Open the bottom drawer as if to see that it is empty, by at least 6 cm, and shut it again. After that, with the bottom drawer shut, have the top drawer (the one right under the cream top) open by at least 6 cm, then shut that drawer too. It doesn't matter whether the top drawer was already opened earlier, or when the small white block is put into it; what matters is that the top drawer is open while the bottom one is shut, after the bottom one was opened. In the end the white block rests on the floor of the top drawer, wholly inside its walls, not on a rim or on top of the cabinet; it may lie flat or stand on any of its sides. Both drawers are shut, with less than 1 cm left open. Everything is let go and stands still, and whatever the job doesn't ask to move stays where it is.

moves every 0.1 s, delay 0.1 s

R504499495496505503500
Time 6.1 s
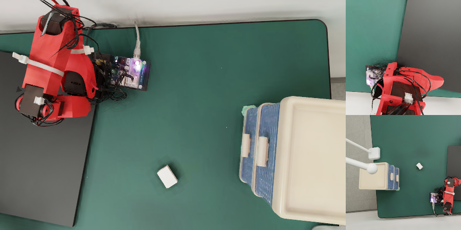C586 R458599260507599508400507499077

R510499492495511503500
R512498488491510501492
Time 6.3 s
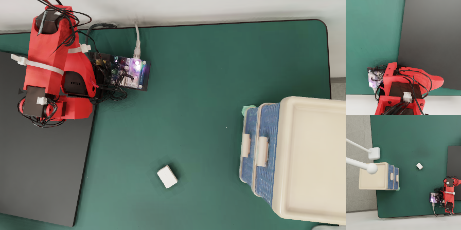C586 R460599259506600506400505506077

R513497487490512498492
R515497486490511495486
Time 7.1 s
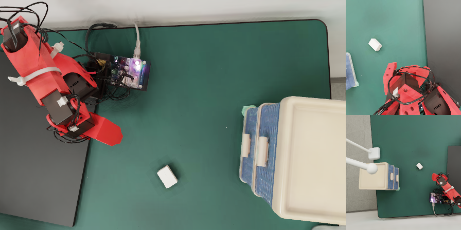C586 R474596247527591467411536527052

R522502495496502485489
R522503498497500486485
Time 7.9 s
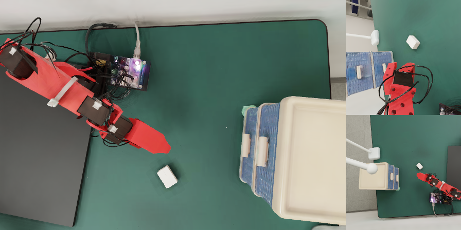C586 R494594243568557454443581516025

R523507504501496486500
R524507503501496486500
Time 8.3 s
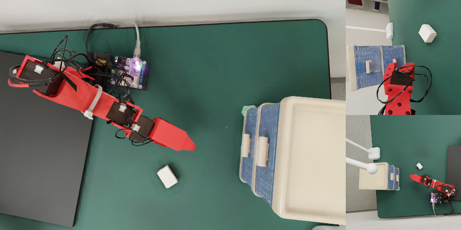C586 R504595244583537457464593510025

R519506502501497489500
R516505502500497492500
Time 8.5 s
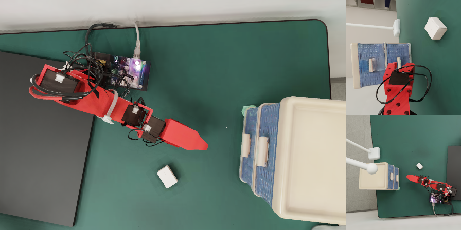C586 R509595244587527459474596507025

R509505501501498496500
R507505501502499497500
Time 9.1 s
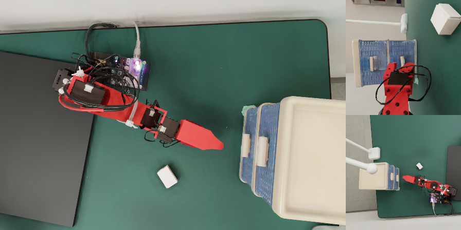C586 R515596244591514461487599504025

R508504502501498496500
R506505502502499497500
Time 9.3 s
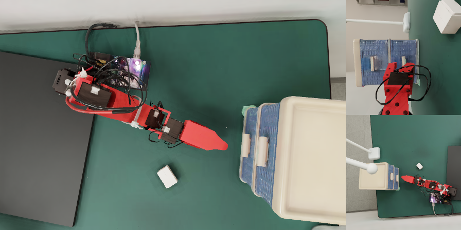C586 R516596244592510462490599503025

R503504501
R501504501
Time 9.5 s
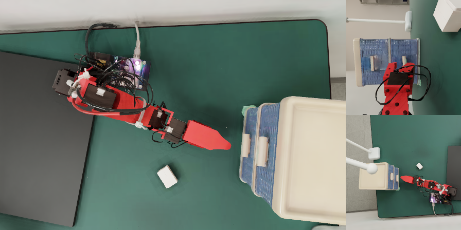C586 R517596244592507462493600502025

R501503501
R501504501
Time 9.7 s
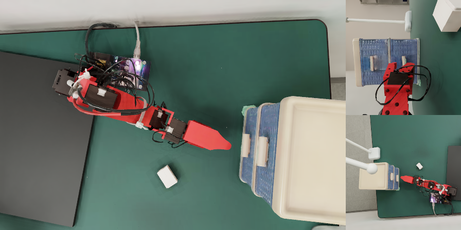C586 R517596244592507462493600502025

R501504501
R500502501
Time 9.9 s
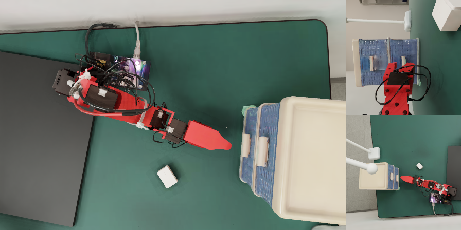C586 R518596244592507462493600503025

hold
hold
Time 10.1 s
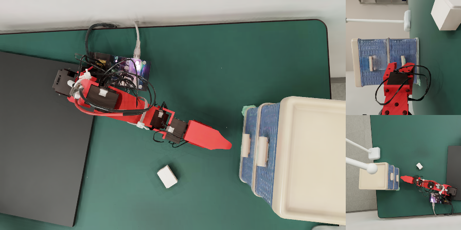C586 R518596244592508462493600504025

hold
R507505501500499501500
R515507501500497501500
R516505500
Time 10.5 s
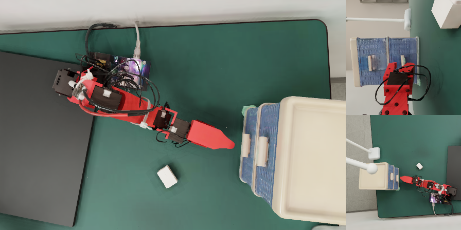C586 R520597244593507464494600503025

R514502500500498500500
R510502500500499500494
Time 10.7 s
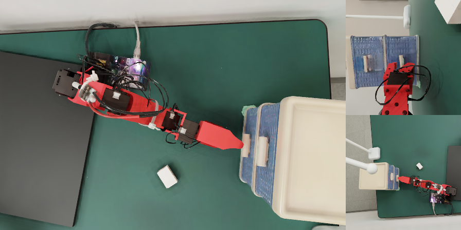C586 R523598244594507465494600503025

R506502500501499501494
R503502500501500501476
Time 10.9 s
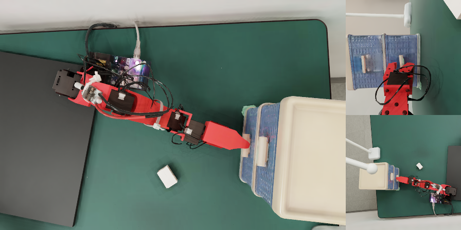C586 R525598244594507466494600503023

R501501500500500500479
R500501500500500500486
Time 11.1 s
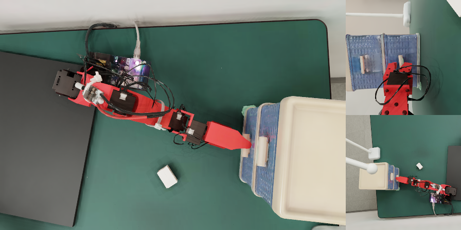C586 R525599244594508466492600504012

R500498500500500499492
R500498500500500499492
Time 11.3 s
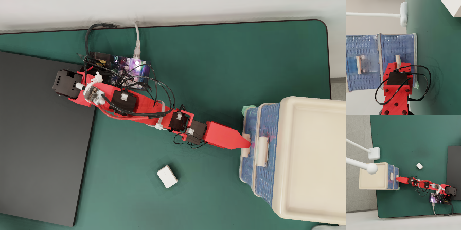C586 R525599244594510467491599504009

R500498500500500499492
R492501500500501500492
R484502501
R477502502500503501492
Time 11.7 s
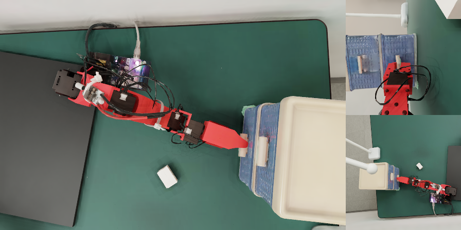C586 R523599244594508466493600504009

R475502502500503501492
R477502502500503502492
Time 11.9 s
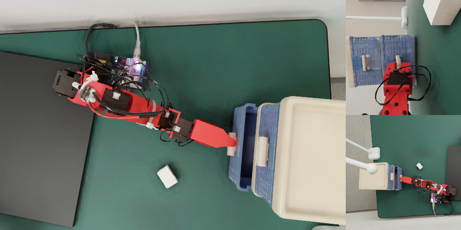C586 R519599245593507464494600504009

R485502502501502502492
R488502501
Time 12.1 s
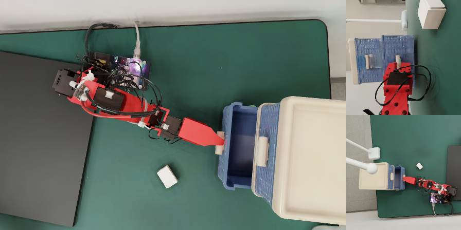C586 R515599245592507463494600504009

R488502501500502502492
R488502501500502503492
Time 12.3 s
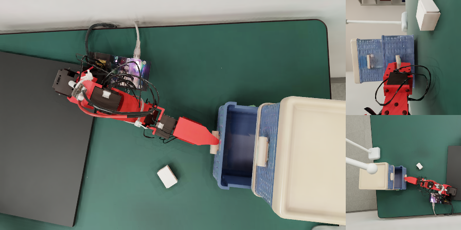C586 R513599245592507462494600504009

R489502501501502503492
R490502501
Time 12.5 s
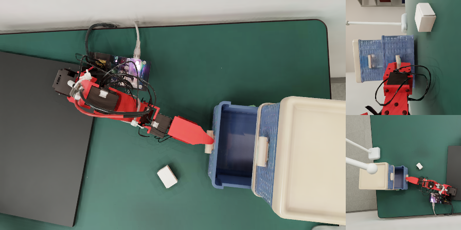C586 R511599246592507461494600504009

R491502501
R491502501500501502492
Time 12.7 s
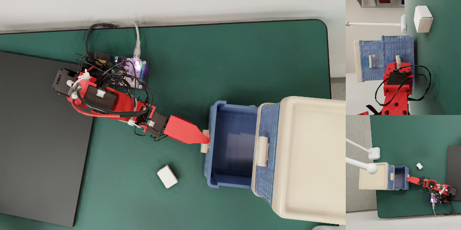C586 R510599246591507460494600505009

R491503501
R494502501
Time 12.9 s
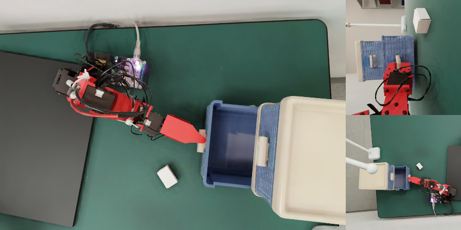C586 R508599246591507459494600504009

R496502500
R497502500
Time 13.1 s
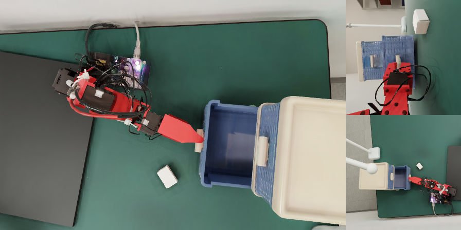C586 R508599246591507459494600504009

R498502500
R498502500
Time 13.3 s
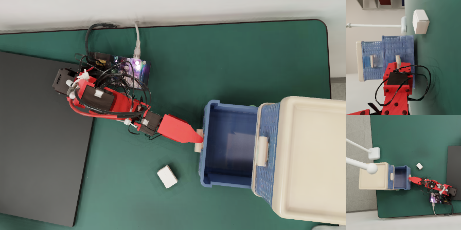C586 R508599246591507459494600504009

R498502500
R498501501
R499501500
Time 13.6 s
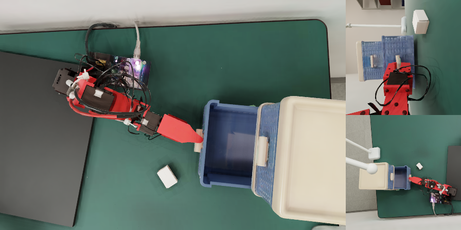C586 R507599246591507459494600504009

R499501500
hold
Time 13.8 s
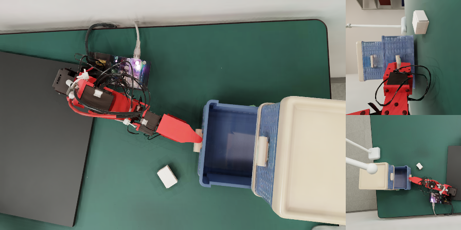C586 R507599246591507459494600505009

R512501499501498500492
R525501498500496500492
R535499497499495499492
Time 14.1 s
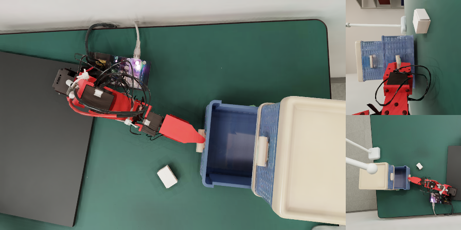C586 R510599246591508460493600505009

R536499497500495499492
R524499498499497499492
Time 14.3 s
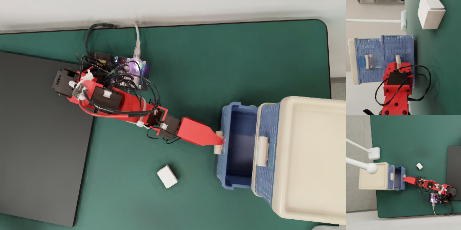C586 R517599245593508464493600504009

R515499499499498498492
R516500499
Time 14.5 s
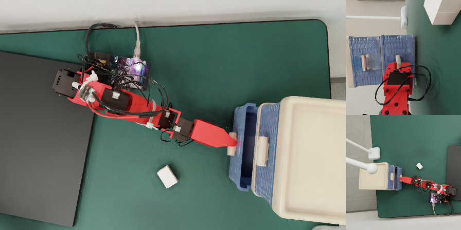C586 R521599245593508465493600504009

R514498499500498499514
R509496500
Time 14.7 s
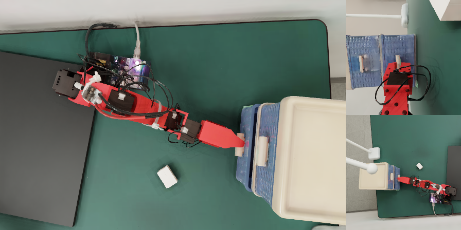C586 R524599244594508466493600504009

R505496500499499499515
R503498500499499498508
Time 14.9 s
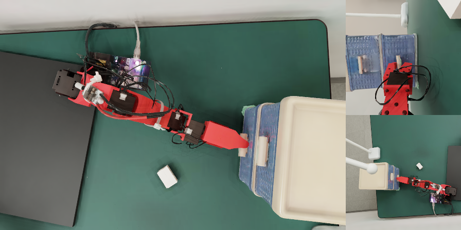C586 R525599244594509466492600504018

R503498501
R503498501
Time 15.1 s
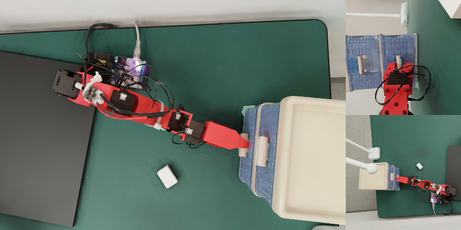C586 R525599244594509466492600504023

R503498500
R503498500
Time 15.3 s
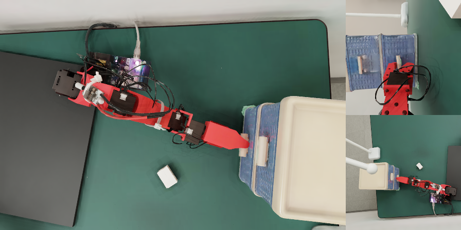C586 R525599244594509466492600504023

R492494501500501499500
R481489502
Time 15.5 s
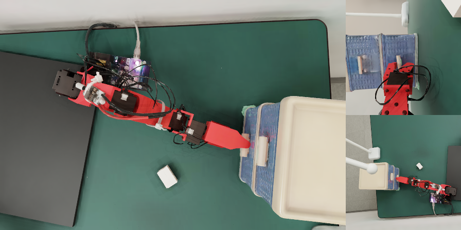C586 R525599244594509467492600504023

R484470501
R492453499500501499500
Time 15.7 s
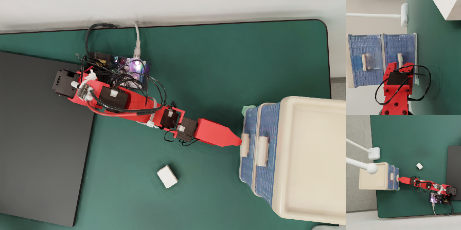C586 R521597245594511466490599505023

R497452498499501497500
R499458498499501496500
